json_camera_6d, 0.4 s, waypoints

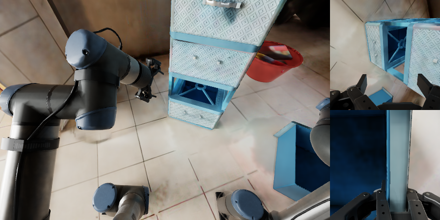R 1037 184 890, 0 62 79, 53 -67 52, 28. L -27 -99 537, 42 6 91, 32 -94 -9, 87. Camera 973, 0 -62 -79
{"right": {"position": [1.037, 0.184, 0.890], "rotation": [-0.850, -0.414, 0.326, 0.527, -0.670, 0.523], "gripper": 0.028}, "left": {"position": [-0.027, -0.099, 0.537], "rotation": [-0.851, -0.322, 0.416, 0.316, -0.945, -0.086], "gripper": 0.087}}

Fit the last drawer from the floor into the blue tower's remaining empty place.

{"right": {"position": [0.977, 0.102, 0.785], "rotation": [-0.682, -0.576, 0.450, 0.731, -0.559, 0.392], "gripper": 0.000}, "left": {"position": [-0.027, -0.099, 0.537], "rotation": [-0.851, -0.322, 0.416, 0.315, -0.945, -0.086], "gripper": 0.088}}
